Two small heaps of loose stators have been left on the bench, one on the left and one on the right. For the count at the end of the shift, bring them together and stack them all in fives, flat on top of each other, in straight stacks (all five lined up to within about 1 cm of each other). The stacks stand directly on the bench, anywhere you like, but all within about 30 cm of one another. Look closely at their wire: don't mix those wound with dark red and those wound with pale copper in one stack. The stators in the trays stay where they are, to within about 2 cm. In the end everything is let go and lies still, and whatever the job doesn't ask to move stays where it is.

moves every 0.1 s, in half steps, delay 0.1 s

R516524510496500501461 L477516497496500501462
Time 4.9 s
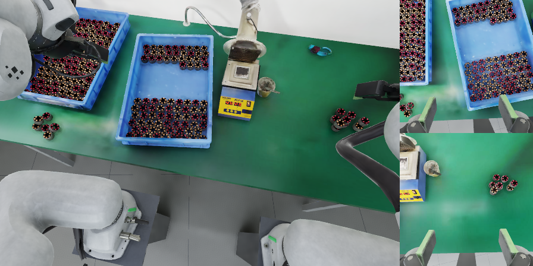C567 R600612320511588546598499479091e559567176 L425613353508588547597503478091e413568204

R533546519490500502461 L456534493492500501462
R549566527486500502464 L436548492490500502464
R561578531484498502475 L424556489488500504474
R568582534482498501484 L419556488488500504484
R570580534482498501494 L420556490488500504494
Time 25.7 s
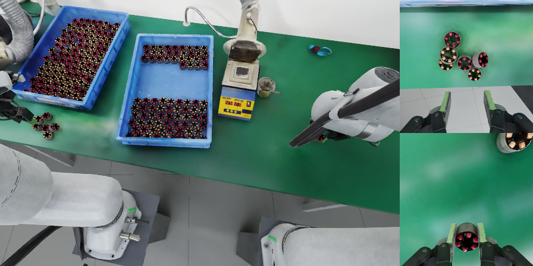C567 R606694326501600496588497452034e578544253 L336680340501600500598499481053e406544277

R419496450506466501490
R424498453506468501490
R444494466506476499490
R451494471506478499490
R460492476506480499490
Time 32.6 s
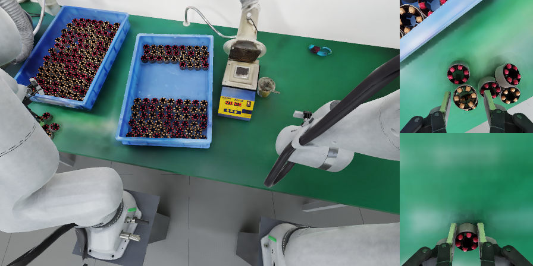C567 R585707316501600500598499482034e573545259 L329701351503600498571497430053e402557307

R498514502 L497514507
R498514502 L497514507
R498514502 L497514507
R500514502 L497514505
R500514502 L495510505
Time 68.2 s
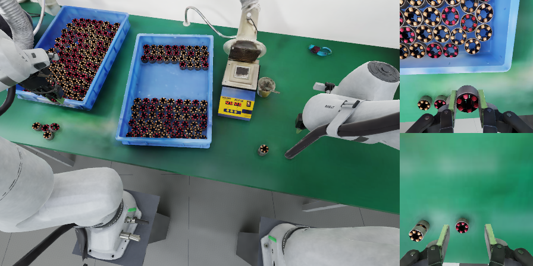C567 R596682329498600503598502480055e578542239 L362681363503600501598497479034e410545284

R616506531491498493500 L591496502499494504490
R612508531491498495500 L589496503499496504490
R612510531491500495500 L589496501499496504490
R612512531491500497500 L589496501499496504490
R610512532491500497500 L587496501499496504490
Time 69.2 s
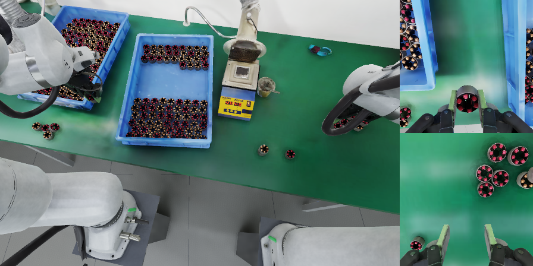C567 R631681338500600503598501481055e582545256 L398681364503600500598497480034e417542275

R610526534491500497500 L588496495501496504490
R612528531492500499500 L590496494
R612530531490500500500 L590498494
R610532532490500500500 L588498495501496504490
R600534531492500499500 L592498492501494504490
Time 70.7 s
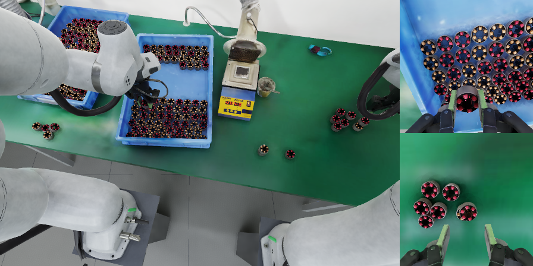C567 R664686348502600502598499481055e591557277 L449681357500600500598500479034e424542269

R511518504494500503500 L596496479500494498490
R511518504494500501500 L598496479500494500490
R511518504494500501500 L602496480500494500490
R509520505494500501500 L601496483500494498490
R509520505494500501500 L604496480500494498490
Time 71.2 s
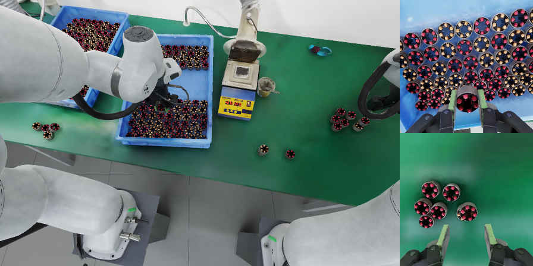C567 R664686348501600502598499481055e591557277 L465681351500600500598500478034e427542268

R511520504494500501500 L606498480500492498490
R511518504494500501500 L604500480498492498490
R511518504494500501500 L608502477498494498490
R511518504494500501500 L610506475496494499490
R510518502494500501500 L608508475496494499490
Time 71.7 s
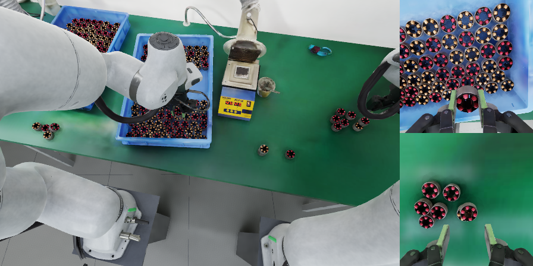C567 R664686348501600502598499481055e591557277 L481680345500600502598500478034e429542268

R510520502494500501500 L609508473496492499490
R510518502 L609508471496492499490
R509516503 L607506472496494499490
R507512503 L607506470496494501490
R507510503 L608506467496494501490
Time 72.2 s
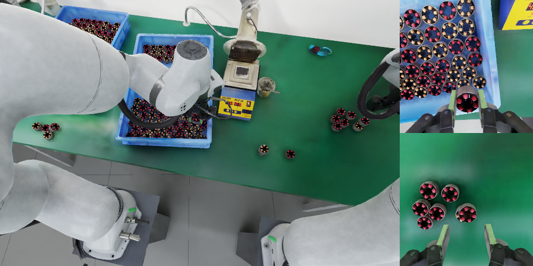C567 R664687348501600501598499481055e592558278 L497680338502600502598499479034e433543270

R506510501 L604508468496494503490
R504508501 L602508466496496503490
R504506501 L602510464496496503490
R504506501 L598510465497496505490
R504506499 L594526463497494505490
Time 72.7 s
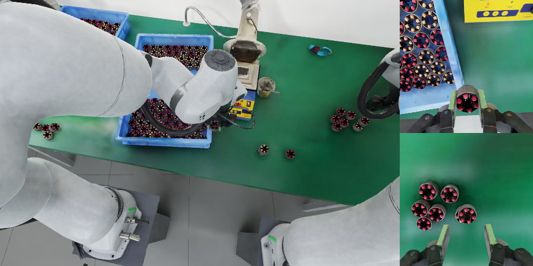C567 R664688348501600500598499481055e592558279 L513680331503600502598498479034e437544274

R504506499 L588540466495494505490
R504506499 L582552469495494505490
R504506499 L564546482496496503490
R504506499 L557548489496496503490
R504506499 L550546494
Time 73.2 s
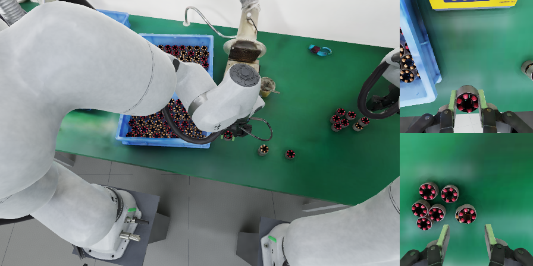C567 R664688348501600500598499481055e592558279 L523685324501600500598499479034e442546281

R504506499 L548544497
L544542497
L540538498
L536534500
L535530503
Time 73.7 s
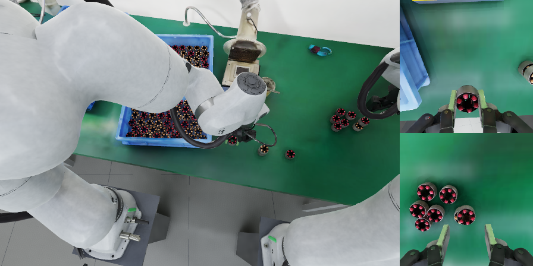C567 R665689348501600499598499481055e592559280 L527691321501600499598499479034e446548286

L533528505
L531528505
L529528506
L525524506
L524520509
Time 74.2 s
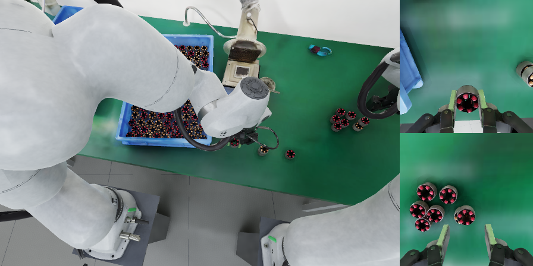C567 R665689348501600499598499481055e592559280 L529693320501600499598499479034e448550288

L522516511
L520514511502494500490
L520514511502494500490
L520514509
L520514509
L517514507
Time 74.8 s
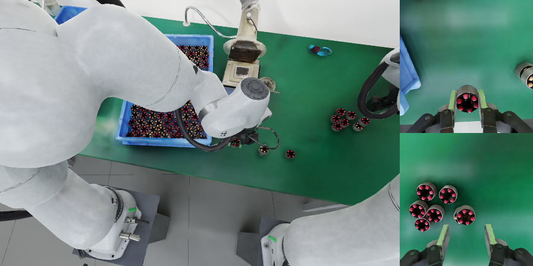C567 R665689348501600499598499481055e592559280 L530694321501600499598499480034e449550289

L517514507
L517514507
L517514507
L517514507
L517514507
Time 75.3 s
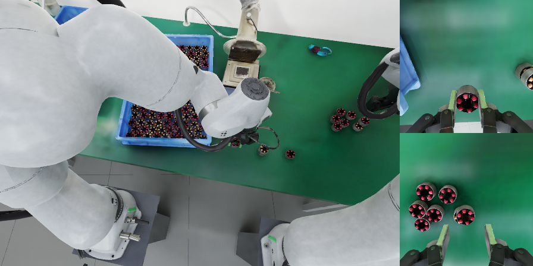C567 R665689348501600499598499481055e592559280 L530694321501600499598499481034e449551289

L513510506
L509506505
L505502503
L503500504
hold
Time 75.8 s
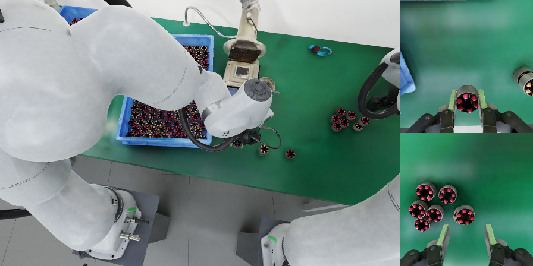C567 R665689348501600499598499481055e592559280 L532696321501600499598499482034e451552291

hold
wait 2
R498524502 L503518508
R498544502 L508534511
R500552502 L508542513
R505562503 L509546507
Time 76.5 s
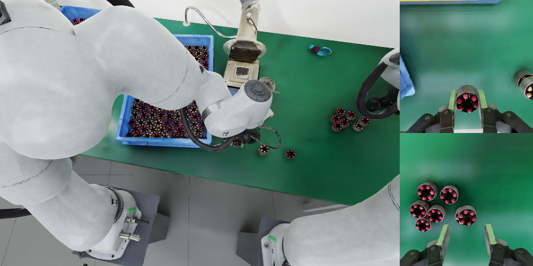C567 R664691348500600498598500481055e593560280 L532698323501600500598499482034e452553292

R509562505 L507542503
R511558506 L506534501
R509552509 L504526501
R510542511 L504518501
R510538511 L504514501
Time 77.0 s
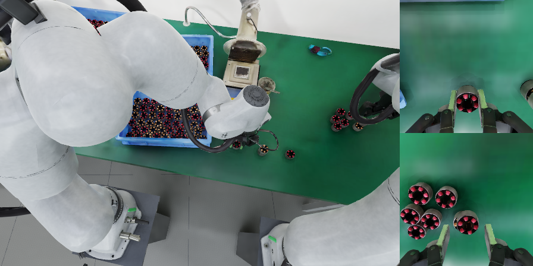C567 R664698347500600496598499481055e594562283 L533705323501600499598499482034e456557296

R510534513506500499500 L502512502
R510536513506500499500 L502514502
R510530511506500499500 L500510500
R509526509506500499500 L498506498
R509520507506500499500 L498502498
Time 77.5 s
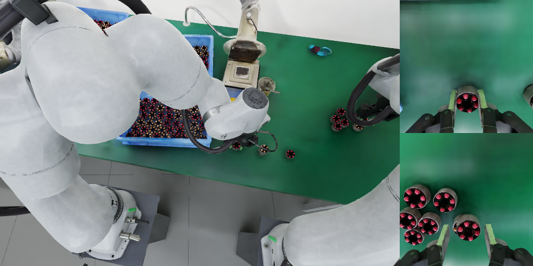C567 R663701347500600496598499481055e595564284 L533707323501600499598499482034e457558297

R507516507506500499500 L496500499
R507516507506500499500 L496500499
R507516507506500499500 L496500499
R507516507506500499500 L495500497
R507516507506498499500 L495498497
R507516505 L495498497
R504512501 L495498497
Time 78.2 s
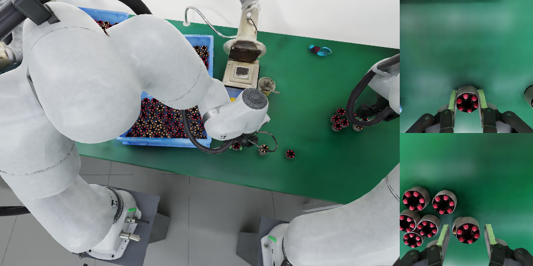C567 R664702348500600498598500481055e595564285 L533707323501600499598499482034e457558298

R504508501 L495498497
R503506504 L495498497
R503506504 L495498497
R503506504 L496498499
R503506504 L496498499
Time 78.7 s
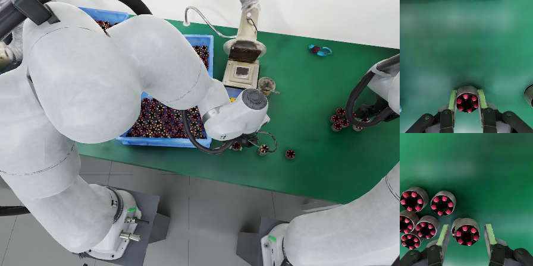C567 R664702347500600498598500481055e596565285 L533708323501600499598499482034e458558298

R503506504 L496496501
R502506502 L498496500
R502504500 L498496500
L498496500
L498496500
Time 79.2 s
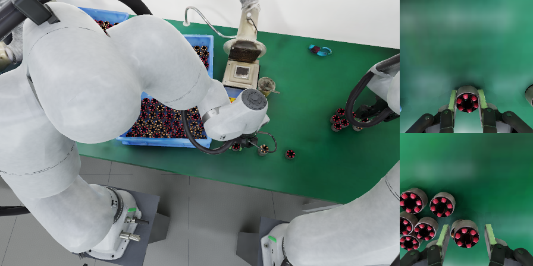C567 R664703348500600499598500481055e596565286 L532708323501600499598499482034e457558298

L498496500
L498496500
L498496500
L498496500
L498496500
L498496500
L498496500
L498496500
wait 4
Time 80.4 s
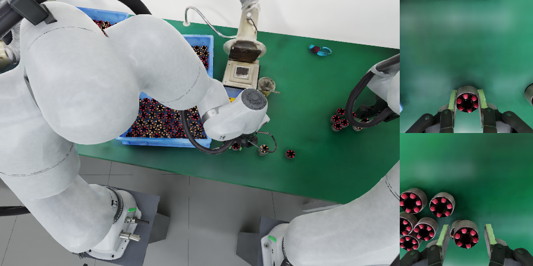C567 R664703348500600499598500482055e596565286 L532707323501600500598499482034e457558297

hold
R500500500500502500460 L500502500500500500528
R500500500500502500460 L500502500500500500528
R500500500500500498460 L500502500500500500528
R500500500500500498460 L500502500500500500521
R500500500500500498466 L500502500500500500512
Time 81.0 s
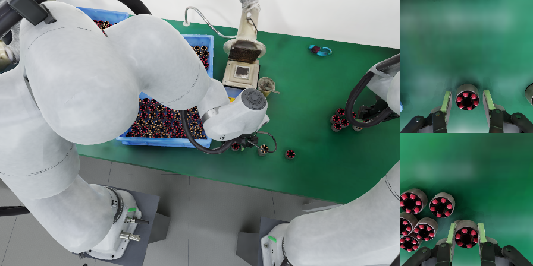C567 R665703348500600499598499481034e596565286 L532707323501600500598499482060e457557297

R498500498500500500466
R498500498500500500466
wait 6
R498474498 L500476500
R496450499 L500450500
R476424489 L493416505
R452406477 L481388505
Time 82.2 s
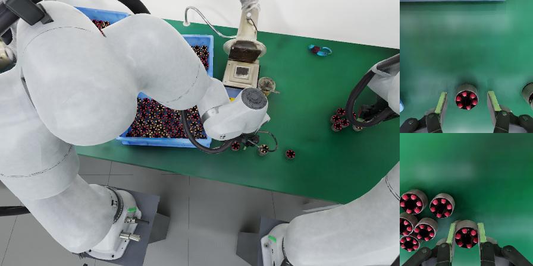C567 R665700349501600501598499481034e594563283 L533704324502600501598498483063e455555295

R427416461 L460384514499498504493
R408432451 L440390519497494505493
R401450446494502501490 L431402523497492505493
R400464442494502499490 L419428525494490503500
R404468444494502499490 L411446528494490503500
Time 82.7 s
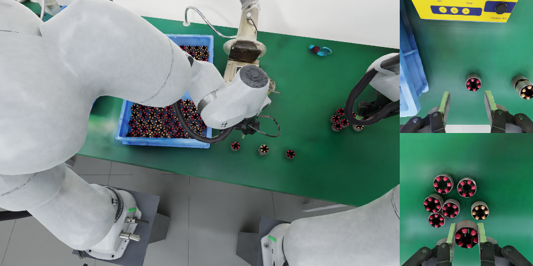C567 R652690344500600501598500482034e589554274 L527685330502600502599498489055e445548285

R411470447 L409462528494490503500
R413472449 L406476531494490503500
R415472450 L404484533494490503500
R415474450 L404490533494490501500
R414476452 L404492531494490501500
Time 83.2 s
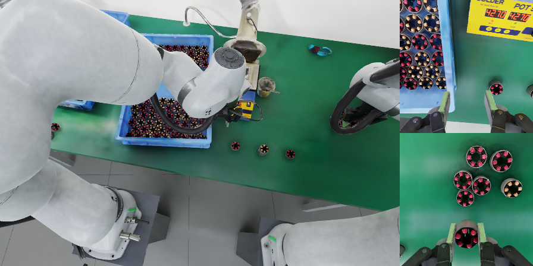C567 R635689337499600498598501483034e584548263 L511682338501600503600499498055e438545279

R414478452 L404492531494490501500
R414480454 L406492531496490499500
R414482454 L408492530496490499500
R412484457 L407492528496490499500
R413484459 L409492528498490498500
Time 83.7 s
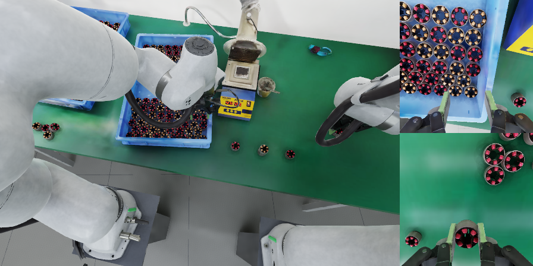C567 R620688329499600498598500482034e580544252 L493681345499600502600500507055e433543276

R413486461 L409492528497490496500
R413488461503504495490 L409494526497490496500
R415490460503504495490 L409494526497490496500
R415494460 L409494524497490496500
R415496460 L409494524497490496500
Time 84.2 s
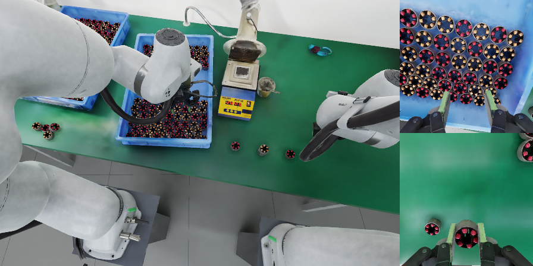C567 R604689322500600498598500482034e578542243 L476681352499600501599501517055e429542273

R417496462 L411494524497490496500
R426496467 L410494522499490496500
R435496472 L408496520499490496500
R444496476 L408496518499490496500
R455494481 L406496518499490496500
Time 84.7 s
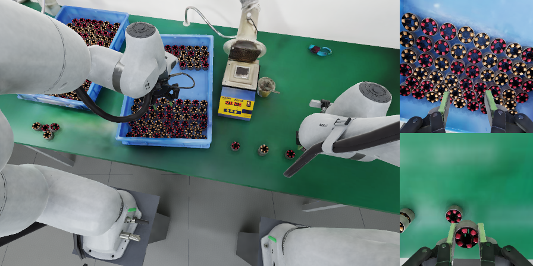C567 R590691315500600498598500482034e576542237 L459681357499600501597501526055e426542272

R463494485 L405496516499490496500
R468494489 L405496516500490498500
R479492495 L403496515500492498500
R488490500 L403496513500492498500
R494488503 L401496513500492500500
